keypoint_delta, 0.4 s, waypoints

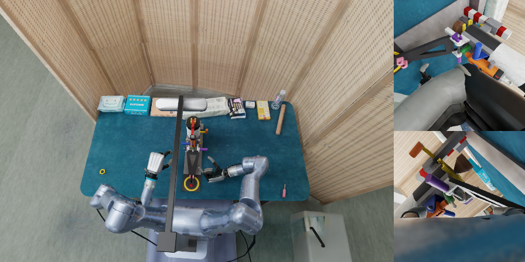R 45 1220 417, -61 -4 79, -55 73 -39, 89, tips -14 80 140, -20 153 147, -29 85 92, -45 83 82, -60 78 70. L -136 1105 413, 71 52 47, 6 -71 70, 29, tips -2 93 115, 16 118 144, 19 65 66, 34 65 59, 50 71 53. Camera 1322, 0 89 46, 100 0 0

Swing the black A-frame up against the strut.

R499527514448469460483509470t500501500l500500500 L500500500501495504500504496i500500500m500500500l500500500
